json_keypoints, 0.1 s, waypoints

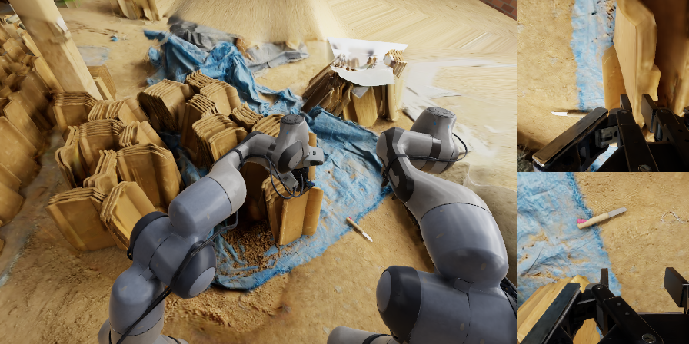R 508 -463 382, -1 0 -100, -94 -34 1, 60. L 540 -147 329, -3 -19 -98, 77 62 -14, 18. Camera -52 -12 1113, 66 4 -75, 4 -100 -1
{"right": {"points": [509.1, -462.6, 502.0, 545.8, -449.0, 381.8, 470.9, -476.1, 382.2]}, "left": {"points": [542.8, -124.8, 446.6, 554.2, -135.6, 326.1, 525.0, -159.1, 331.4]}}

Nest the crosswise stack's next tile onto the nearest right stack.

{"right": {"points": [508.9, -461.7, 502.7, 545.8, -448.4, 382.4, 470.3, -476.0, 383.1]}, "left": {"points": [495.3, -61.6, 482.2, 507.3, -70.6, 361.5, 477.3, -95.7, 366.9]}}
